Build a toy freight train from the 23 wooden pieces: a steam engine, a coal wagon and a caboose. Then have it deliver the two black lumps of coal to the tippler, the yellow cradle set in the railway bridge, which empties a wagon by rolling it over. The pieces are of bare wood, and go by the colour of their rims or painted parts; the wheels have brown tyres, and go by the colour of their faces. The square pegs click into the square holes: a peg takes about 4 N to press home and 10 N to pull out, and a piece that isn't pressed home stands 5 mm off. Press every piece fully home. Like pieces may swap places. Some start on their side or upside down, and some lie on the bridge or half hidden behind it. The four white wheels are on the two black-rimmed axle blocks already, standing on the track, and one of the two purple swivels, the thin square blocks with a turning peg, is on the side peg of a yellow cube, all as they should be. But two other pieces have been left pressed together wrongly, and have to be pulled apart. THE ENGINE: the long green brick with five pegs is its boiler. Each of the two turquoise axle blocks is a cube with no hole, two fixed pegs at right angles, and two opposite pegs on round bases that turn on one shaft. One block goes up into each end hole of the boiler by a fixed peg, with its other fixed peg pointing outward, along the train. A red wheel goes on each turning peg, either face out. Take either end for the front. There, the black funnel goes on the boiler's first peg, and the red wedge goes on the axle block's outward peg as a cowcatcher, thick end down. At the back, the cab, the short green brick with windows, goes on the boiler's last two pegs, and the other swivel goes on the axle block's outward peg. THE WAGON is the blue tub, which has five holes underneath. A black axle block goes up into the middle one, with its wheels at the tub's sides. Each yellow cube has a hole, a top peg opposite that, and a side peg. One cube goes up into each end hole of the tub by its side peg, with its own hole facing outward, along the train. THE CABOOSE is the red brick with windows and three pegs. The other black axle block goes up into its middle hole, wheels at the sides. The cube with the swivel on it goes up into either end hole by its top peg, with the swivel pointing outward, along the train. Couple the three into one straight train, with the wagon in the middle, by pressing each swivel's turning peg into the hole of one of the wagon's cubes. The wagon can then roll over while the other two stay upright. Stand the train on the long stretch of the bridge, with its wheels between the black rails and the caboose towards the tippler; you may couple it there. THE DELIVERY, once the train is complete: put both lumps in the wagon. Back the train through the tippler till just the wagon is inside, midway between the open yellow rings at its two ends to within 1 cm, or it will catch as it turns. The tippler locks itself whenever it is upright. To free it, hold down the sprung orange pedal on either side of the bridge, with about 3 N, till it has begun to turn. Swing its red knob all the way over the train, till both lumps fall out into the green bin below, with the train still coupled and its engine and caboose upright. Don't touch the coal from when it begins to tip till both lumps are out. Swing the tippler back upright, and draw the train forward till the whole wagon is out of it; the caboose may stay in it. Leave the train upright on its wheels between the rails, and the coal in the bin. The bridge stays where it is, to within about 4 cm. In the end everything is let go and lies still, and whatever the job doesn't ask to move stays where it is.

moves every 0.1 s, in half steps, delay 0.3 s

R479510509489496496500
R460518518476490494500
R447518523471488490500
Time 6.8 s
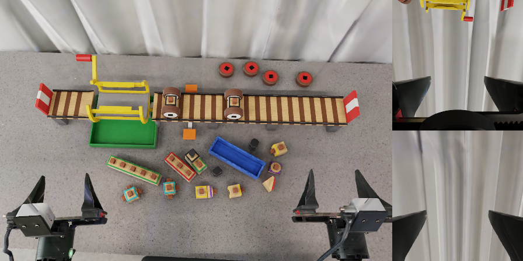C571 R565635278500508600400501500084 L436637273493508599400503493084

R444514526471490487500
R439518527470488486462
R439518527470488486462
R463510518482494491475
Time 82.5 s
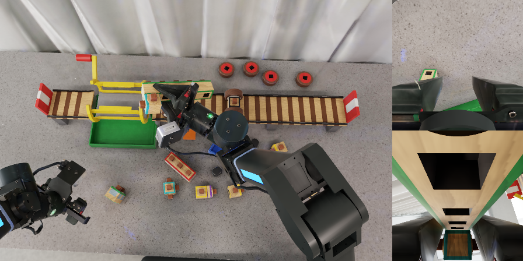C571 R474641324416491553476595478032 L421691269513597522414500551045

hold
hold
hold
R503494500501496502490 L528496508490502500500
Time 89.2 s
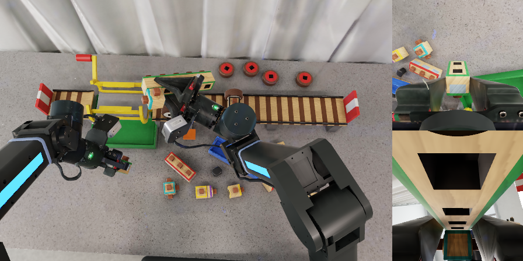C571 R476636324412485545473594479032 L449677290532595505410528535031

L524456548504486473490
L526450554503482469490
L523456546505486475490
L524454545504486473490
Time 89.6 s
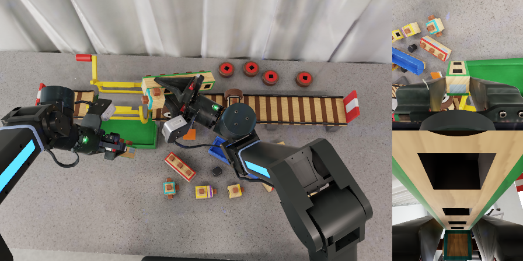C571 R476636324412485545473594479032 L452672297543590510412540527031

L526450554503482469490
L521456547505486475490
L522454549505484472490
L524448558506482469490
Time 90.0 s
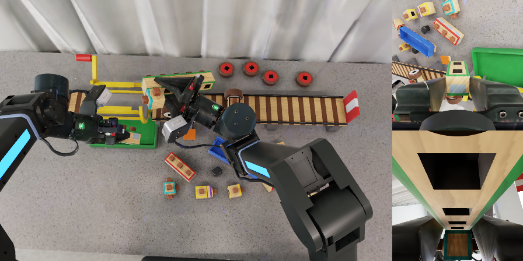C571 R476636324412485545473594479032 L455666303554583514416552519031

L521454550507486474490
L521450550507486474490
L523446556506482469490
L520452549506486476490
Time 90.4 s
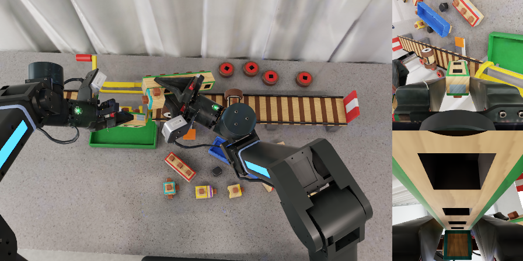C571 R476636324412485545473594479032 L459658313566572522425566510031

L522448552507486474490
L526444559506484469490
L522452549507490474490
L521452545508490475490
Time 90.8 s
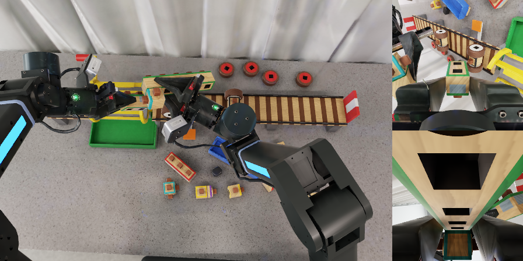C571 R476636324412485545473594479032 L461652321573562530435576503031

L520452543506488476490
L521452545508490478490
L517466527506496485490
L515470521504496486490
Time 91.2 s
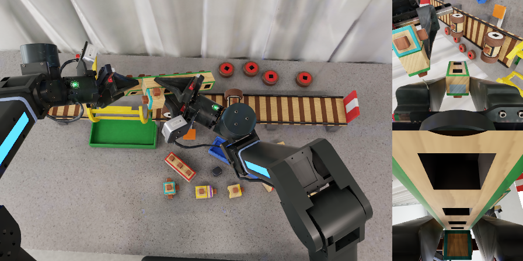C571 R476636324412485545473594479032 L464646327577552537445583498031

L515466521507496486490
L515466521507496486490
L515470518505496488490
L512474514507498489490
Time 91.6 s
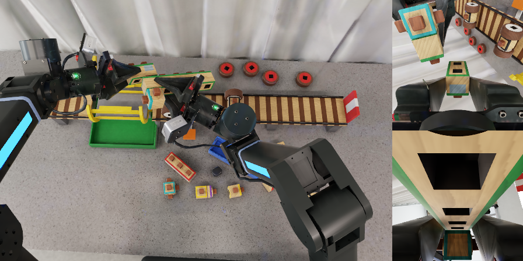C571 R476636324412485545473594479032 L466642333579543543454589495031

L514474507506500492490
L516474500508500494490
L517472496508500494490
L516472497508500494490
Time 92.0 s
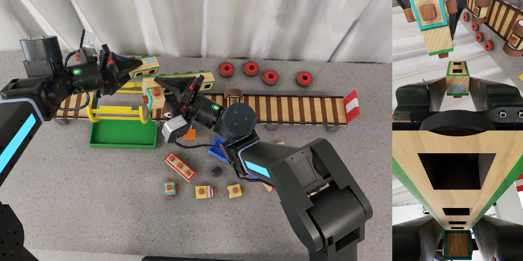C571 R476636324412485545473594479032 L467639336580539546460591493031

L510476502507500496490
L508480504509502498490
L507482505507502499490
L505484503507502499490
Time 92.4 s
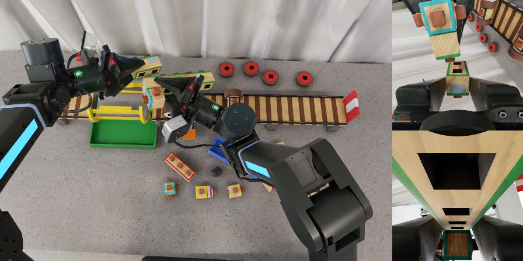C571 R476636324412485545473594479032 L469638334581536547463592493031

L505484503507502499490
L505482503507502499490
L505486503504502499490
L504490502
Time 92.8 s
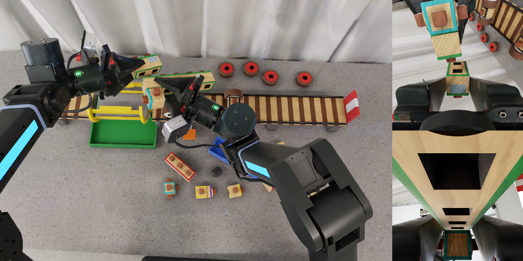C571 R476636324412485545473594479032 L469637335581535547463593493031

L501494502
hold
hold
L508498494502502499490
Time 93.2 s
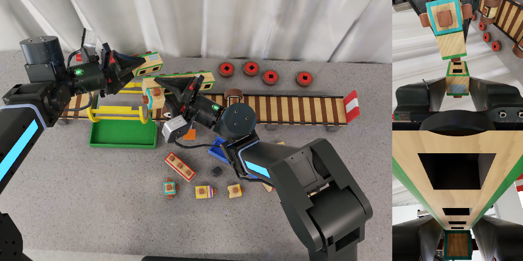C571 R476636324412485545473594479032 L470636335581534547463593495031

R500498500 L517498486
L516498482
L508502485
L502506490
L502508493
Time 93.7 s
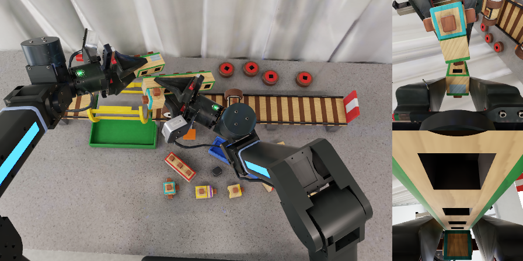C571 R476636324412485545473594479032 L471635334582533547464593497031

R499496498503500500490 L503512495
R499494498 L505516496
R497490497 L507522496
R497488497504498502490 L510524497494500499490
